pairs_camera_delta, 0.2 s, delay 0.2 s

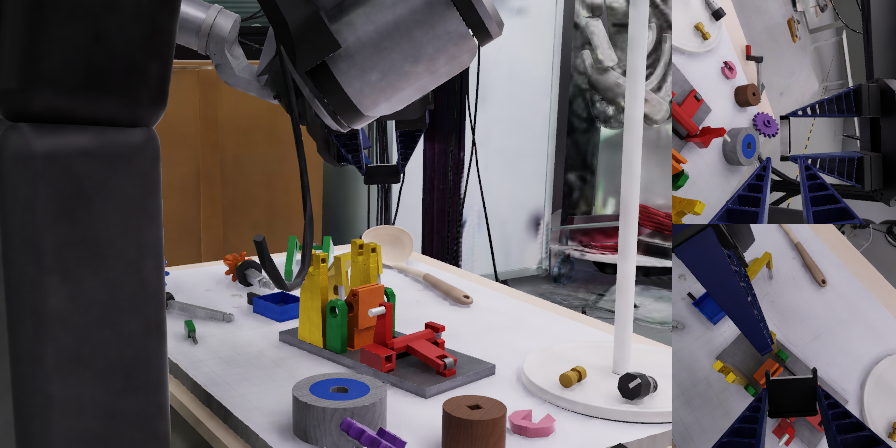R 50 -65 1064, 11 63 77, 99 -5 -10, 40. L 35 -80 1108, 41 50 -76, -9 -81 -58, 23. Camera 385, 0 -98 -21

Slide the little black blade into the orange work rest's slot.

R: position x=+9 y=+10 z=-17 rotation rx=+0.6 ry=-2.9 rz=-4.1 grip=-40 | L: position x=+6 y=+1 z=-5 rotation rx=+1.8 ry=+3.6 rz=+1.3 grip=+1
